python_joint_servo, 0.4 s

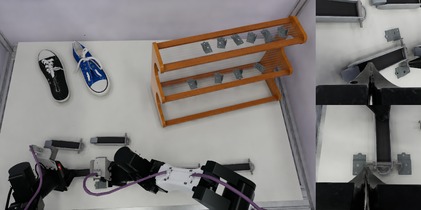R joints 61 113 56 21 -25 -17, 173 144 30, -3 85 -52, 100 3 -1, 2. L joints 13 43 9 -12 37 1, 203 249 34, 68 -46 -57, -23 -87 43, 0. Camera 7 2 1003, 41 -5 -91, -4 -100 4
right.servo_j([1.069, 1.965, 0.981, 0.372, -0.440, -0.296])
right.gripper.move(0.002)
left.servo_j([0.231, 0.748, 0.162, -0.218, 0.646, 0.021])
left.gripper.move(0.000)

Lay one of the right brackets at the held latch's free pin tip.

right.servo_j([1.069, 1.965, 0.981, 0.373, -0.440, -0.298])
right.gripper.move(0.018)
left.servo_j([0.230, 0.751, 0.153, -0.240, 0.627, 0.025])
